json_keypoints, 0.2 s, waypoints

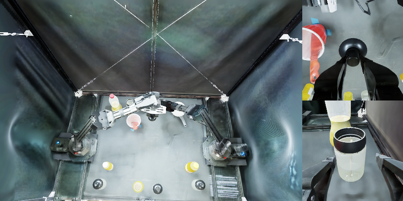R 328 124 73, 6 99 -13, 100 -5 1, 67. L 175 -9 199, -1 2 -100, -8 -100 -2, 22. Camera -221 8 1250, 44 -1 -90, 3 -100 2
{"right": {"points": [321.3, 5.4, 89.3, 284.5, 126.5, 73.1, 371.4, 121.8, 73.7]}, "left": {"points": [175.8, -10.8, 319.3, 172.9, -29.4, 199.0, 176.2, 12.2, 199.7]}}

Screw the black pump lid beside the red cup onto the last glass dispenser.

{"right": {"points": [315.2, 28.2, 75.7, 276.2, 148.4, 57.7, 363.4, 145.0, 57.5]}, "left": {"points": [175.7, -10.8, 319.4, 173.8, -18.8, 199.2, 175.3, 1.1, 199.6]}}
